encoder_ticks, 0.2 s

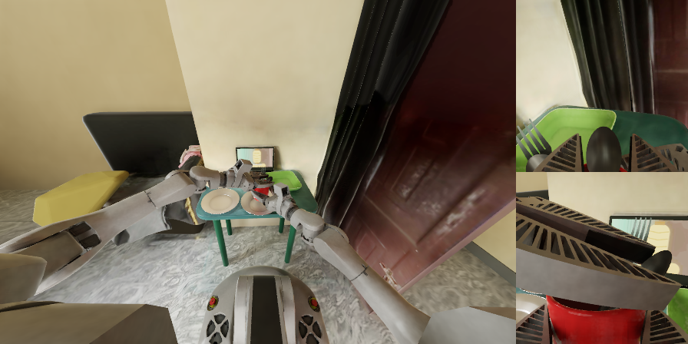R joints -73 -24 -25 -115 21 -21 -2, 477 13 113, 85 49 -18, 50 -86 0, 91. L joints 37 53 44 -108 -41 20 -23, 477 -25 169, 51 -79 -35, -86 -47 -20, 46. Base. Camera -121 23 575, 86 1 -52, 1 -100 0
1221,1775,1763,745,2287,1813,2026,91,2467,2645,2550,822,1584,2277,1784,46,0,0,2048

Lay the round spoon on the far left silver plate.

1221,1775,1763,745,2287,1813,2026,50,2465,2638,2553,831,1589,2271,1784,2,0,0,2048
